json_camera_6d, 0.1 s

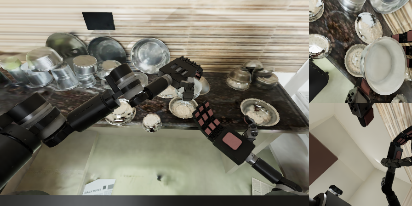R 334 59 600, 17 -95 25, -96 -21 -17, 117, tips -36 85 166, 66 210 227, 65 238 202, 62 256 169. L 155 -58 709, 87 42 26, 1 52 -85, 91, tips -42 -88 161, 25 -198 198, 12 -219 171, -4 -229 138. Base. Camera 685, -1 -66 -75
{"right": {"position": [0.334, 0.059, 0.600], "rotation": [-0.216, 0.208, 0.954, -0.962, -0.212, -0.172], "gripper": 0.117, "thumb": [-0.036, 0.085, 0.166], "index": [0.066, 0.210, 0.227], "middle": [0.065, 0.238, 0.202], "ring": [0.062, 0.256, 0.169]}, "left": {"position": [0.155, -0.058, 0.709], "rotation": [0.495, -0.744, -0.448, 0.008, 0.520, -0.854], "gripper": 0.091, "thumb": [-0.042, -0.088, 0.161], "index": [0.025, -0.198, 0.198], "middle": [0.012, -0.219, 0.171], "ring": [-0.004, -0.229, 0.138]}, "base": [0.000, 0.000, 0.000]}

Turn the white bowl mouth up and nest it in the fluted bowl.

{"right": {"position": [0.337, 0.061, 0.598], "rotation": [-0.216, 0.208, 0.954, -0.962, -0.211, -0.172], "gripper": 0.117, "thumb": [-0.036, 0.086, 0.166], "index": [0.066, 0.210, 0.227], "middle": [0.065, 0.237, 0.202], "ring": [0.061, 0.256, 0.169]}, "left": {"position": [0.156, -0.051, 0.719], "rotation": [0.500, -0.749, -0.435, 0.010, 0.507, -0.862], "gripper": 0.090, "thumb": [-0.042, -0.088, 0.162], "index": [0.025, -0.198, 0.199], "middle": [0.012, -0.219, 0.172], "ring": [-0.005, -0.229, 0.137]}, "base": [0.000, 0.000, 0.000]}
